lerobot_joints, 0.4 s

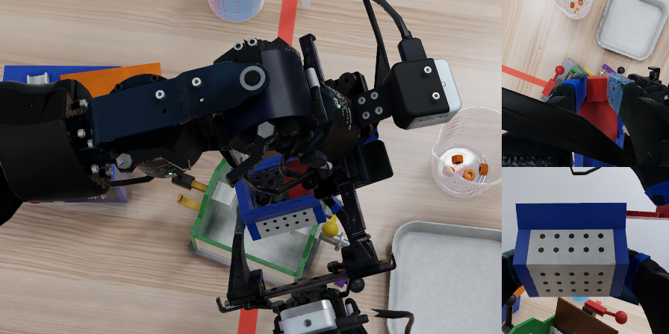R joints -5 17 -43 70 12 -24 61, 268 -20 221, 81 39 45, 34 -92 19, 68. L joints -73 -12 72 91 -70 3 73, 301 -91 278, 19 -46 -87, -94 -35 -2, 18. Camera 57 -20 913, 33 4 -94, 13 -99 0
{"right_j1.pos": -5.1, "right_j2.pos": 17.4, "right_j3.pos": -42.8, "right_j4.pos": 69.7, "right_j5.pos": 12.1, "right_j6.pos": -23.6, "right_j7.pos": 61.4, "right_grip.pos": 75, "left_j1.pos": -73.4, "left_j2.pos": -12.0, "left_j3.pos": 72.3, "left_j4.pos": 90.7, "left_j5.pos": -69.6, "left_j6.pos": 3.2, "left_j7.pos": 73.2, "left_grip.pos": 20}

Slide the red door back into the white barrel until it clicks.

{"right_j1.pos": -4.9, "right_j2.pos": 18.4, "right_j3.pos": -42.0, "right_j4.pos": 70.0, "right_j5.pos": 12.6, "right_j6.pos": -22.6, "right_j7.pos": 61.3, "right_grip.pos": 50, "left_j1.pos": -72.6, "left_j2.pos": -13.7, "left_j3.pos": 72.4, "left_j4.pos": 92.2, "left_j5.pos": -69.8, "left_j6.pos": 3.1, "left_j7.pos": 73.3, "left_grip.pos": 0}
